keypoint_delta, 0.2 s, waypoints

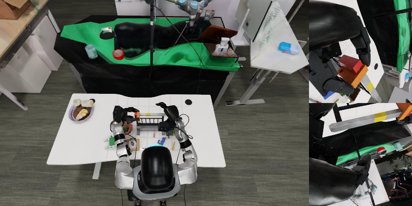R 25 880 529, -63 71 31, -34 -61 71, 103, tips -12 26 125, -9 147 124, -44 50 62. L -115 916 546, 100 -1 -2, -2 -7 -100, 44, tips -16 -57 127, -15 -110 126, -52 -47 58. Camera 1138, -1 82 57, 100 1 0

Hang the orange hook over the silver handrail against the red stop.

R500500499501500501501500501 L499499500499501485500503516t500501500i498494501
